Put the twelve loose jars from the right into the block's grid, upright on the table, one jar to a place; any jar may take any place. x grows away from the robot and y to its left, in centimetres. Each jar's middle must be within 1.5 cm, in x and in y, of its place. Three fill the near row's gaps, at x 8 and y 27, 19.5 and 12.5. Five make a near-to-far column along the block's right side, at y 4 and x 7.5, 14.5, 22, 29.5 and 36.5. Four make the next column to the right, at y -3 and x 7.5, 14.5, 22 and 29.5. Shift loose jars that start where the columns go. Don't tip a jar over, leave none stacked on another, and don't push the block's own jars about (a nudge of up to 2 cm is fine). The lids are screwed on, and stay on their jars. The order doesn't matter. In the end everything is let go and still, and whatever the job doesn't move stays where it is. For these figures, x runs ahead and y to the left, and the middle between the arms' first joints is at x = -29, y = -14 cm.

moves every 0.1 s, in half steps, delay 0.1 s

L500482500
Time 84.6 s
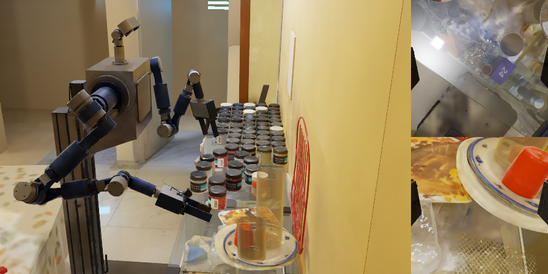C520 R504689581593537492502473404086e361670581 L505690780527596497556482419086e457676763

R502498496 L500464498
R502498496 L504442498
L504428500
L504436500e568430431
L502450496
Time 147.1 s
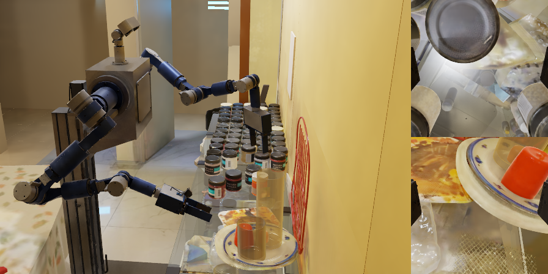C520 R504689581593537492502473404086e361670581 L555679706513599506537500407086e489627739

L425502391500550502500
L427500391500552500500
L427502393498552500500e475500468
L427500393498550500500e479490468
L439500412500542500500
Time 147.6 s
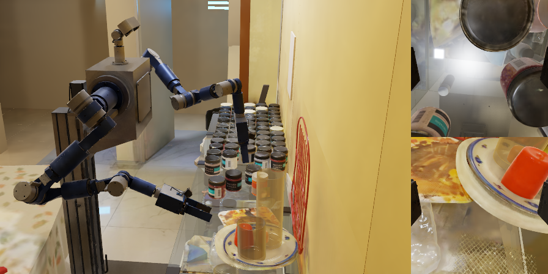C520 R504689581593537492502473404086e361670581 L536679677514599499491500400086e482628729

L449500427500534500500
L469500455500522500500
L484500477500510500500
L495500490
L498500498
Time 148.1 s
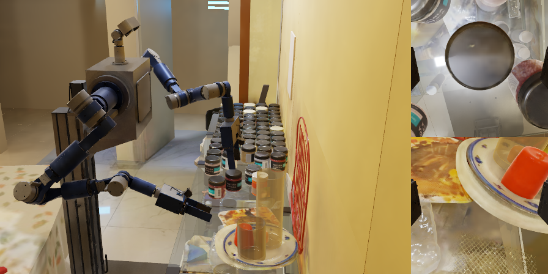C520 R504689581593537492502473404086e361670581 L529680667513599496473500404086e478626724

L500500500
hold
hold
hold
hold
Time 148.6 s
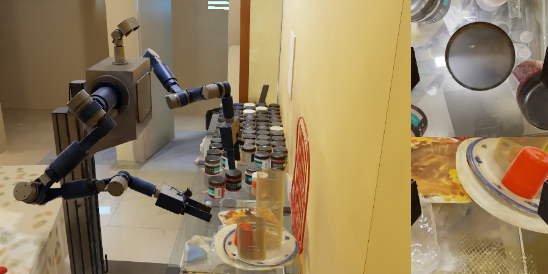C520 R504689581593537492502473404086e361670581 L529680667513599496473500404086e478626724

L500512500
L500526500
L500536500
L500542500
L500542502
L500542502
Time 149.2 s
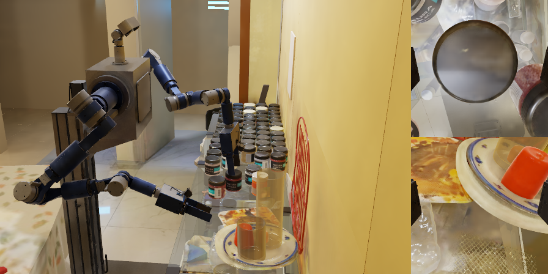C520 R504689581593537492502473404086e361670581 L528688666513599496473500404086e477629725

L500536500
L500528500
L500516500500500502464
L500506500500500502464
L500500500500500500482
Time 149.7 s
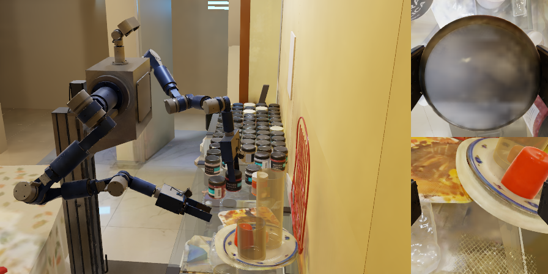C520 R504689581593537492502473404086e361670581 L529694666513599496473500404068e477632725

L500500500500500500482
L500502500500500500482
hold
L499490508500504500490
L499480514500506500490
L499474546500520500490
L497470575500532500490
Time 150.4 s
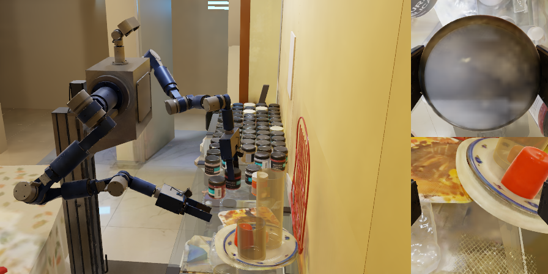C520 R504689581593537492502473404086e361670581 L528691669512599495468500405068e478635728

L498486607500542500490
L496498621500550500490
L495506613500542500490
L497504593500536500490e521538586
L500502556500522500490e516518557
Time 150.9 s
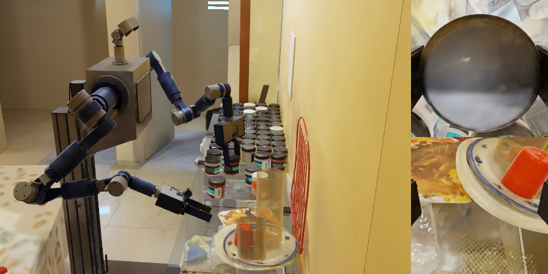C520 R504689581593537492502473404086e361670581 L528689696510599491434500425068e481651747

L501502528500510500490
L499502510
hold
hold
hold
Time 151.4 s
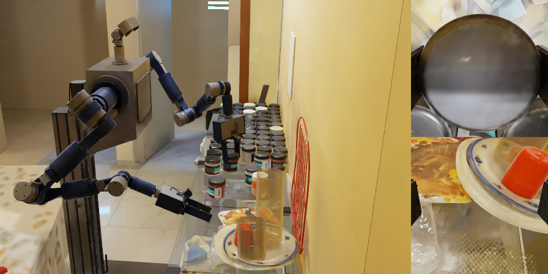C520 R504689581593537492502473404086e361670581 L527689701509599490428499430068e483653754

hold
L498508502
L496514504
L497520506
L497524506
L496518502
L498512500
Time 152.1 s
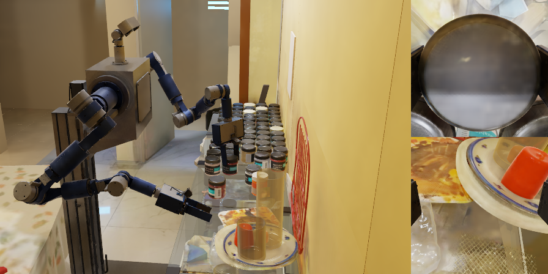C520 R504689581593537492502473404086e361670581 L526693702509599490428499430068e482656755

L500506500500500500514
L500502500502500500511
hold
hold
hold
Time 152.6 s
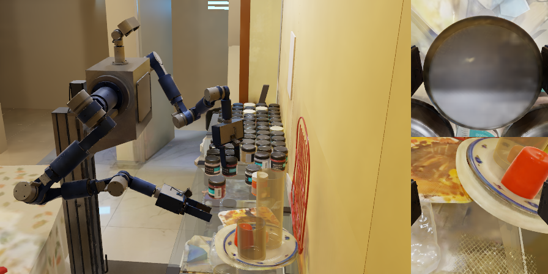C520 R504689581593537492502473404086e361670581 L526694702509599490428500430079e482656755

hold
L500486500
L500472500
L500452498500500500507
L500440498498500500507
L494446479498496498500
L488456461500492498500
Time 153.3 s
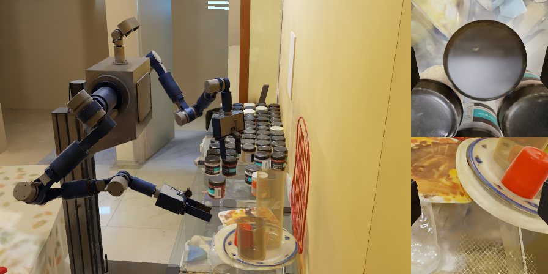C520 R504689581593537492502473404086e361670581 L526683701510599490430500429086e483651750

L475476428500486500500
L466492403500482500500
L459498388500480500500
L458498382500478500500e477454428
L458498378500478500500e475444428
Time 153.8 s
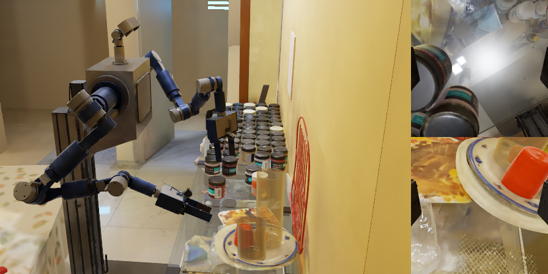C520 R504689581593537492502473404086e361670581 L519680680511599492441500419086e479643736

L458496380500480500500
L464496399498482500500
L470496417498486498500
L483496449500492498500
L489496473
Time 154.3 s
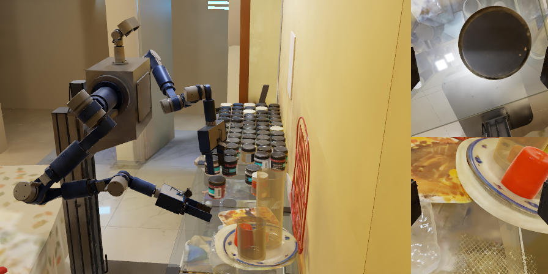C520 R504689581593537492502473404086e361670581 L509680654512599494455500411086e472629720

L497498490
hold
hold
hold
L500512500
L502526500500498500500
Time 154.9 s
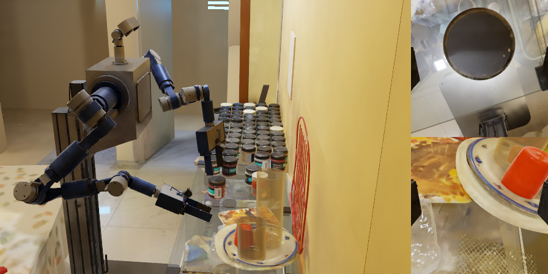C520 R504689581593537492502473404086e361670581 L509680651512599494456500410086e471627718

L502536500
L502542500
L500542500
L500542502
L500534502
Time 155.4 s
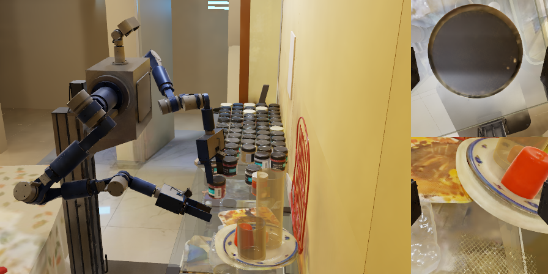C520 R504689581593537492502473404086e361670581 L509690651513599493456499410086e470631719

L498528502
L498516500500500502464
L500508500500500502464
L500502500500500500483
L500500500500500500483
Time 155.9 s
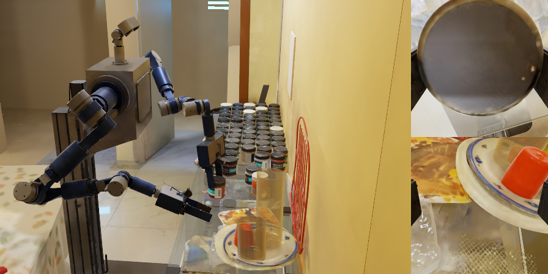C520 R504689581593537492502473404086e361670581 L509694651512599494457500410068e470632719

L500500500500500500483
hold
L500486500
L500468500
L500444500
L502426500
L512422521500490498490
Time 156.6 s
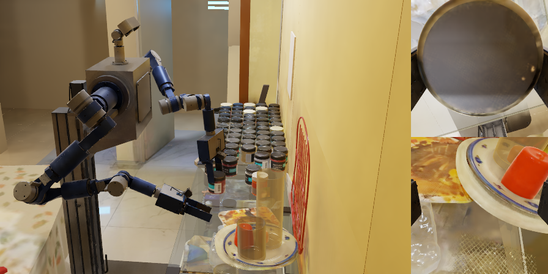C520 R504689581593537492502473404086e361670581 L509685652511599495457500410068e472630720

L522424540500482498490
L540446574500470500490
L554466603500460500490e543528550
L563488624502452500490e546538564
L565498628500450500490
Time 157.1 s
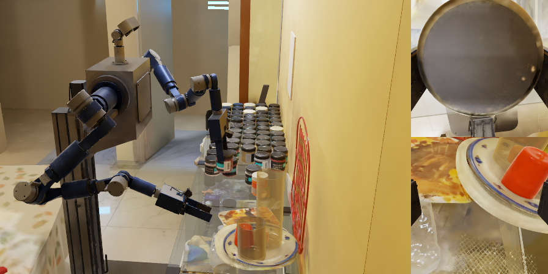C520 R504689581593537492502473404086e361670581 L520672673513599498486500401068e479631727

L567502632500450500490
L567502632502448500490
L565502628502448500490
L565500626500450500490
L555498609500458498490
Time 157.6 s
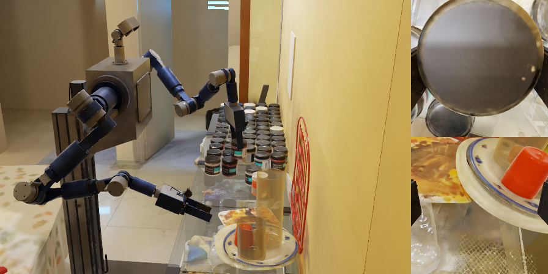C520 R504689581593537492502473404086e361670581 L535672703512599504528500404068e486638741

L545498592500466498490
L528500556500478500490e517498534
L513500527500490500490e512496521
L505500510
hold
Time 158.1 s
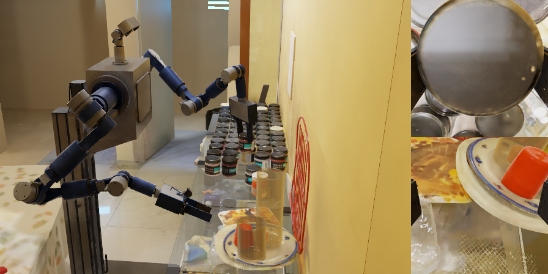C520 R504689581593537492502473404086e361670581 L544672720511599507549501413068e491639750

hold
hold
hold
L500508498500502500490
L500518498500506500490
L500544500
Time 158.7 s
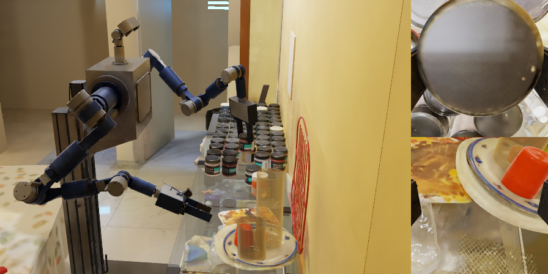C520 R504689581593537492502473404086e361670581 L544673720511599506548500412068e490640750

L500564500
L498572500
L498572500
L500556502
L500542502
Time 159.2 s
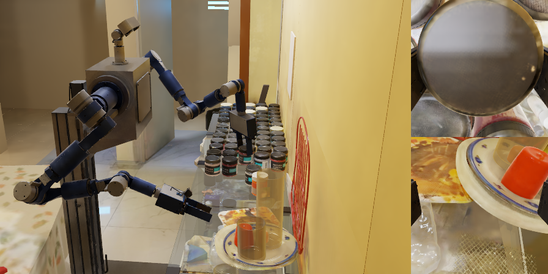C520 R504689581593537492502473404086e361670581 L543689720511599506547500412068e487648753

L498524502
L498512500
L500506500500500500514
L500504500500500500511
hold
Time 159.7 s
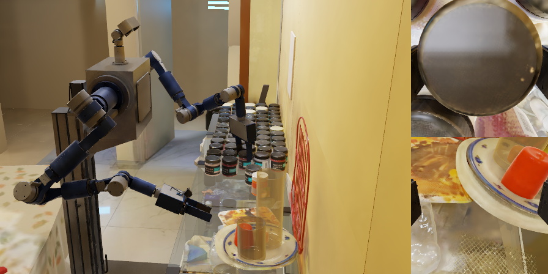C520 R504689581593537492502473404086e361670581 L543694720511599506547500412077e485651754

hold
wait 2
L500486500
L500472500
L502452500500500500507
L502440500500500500507
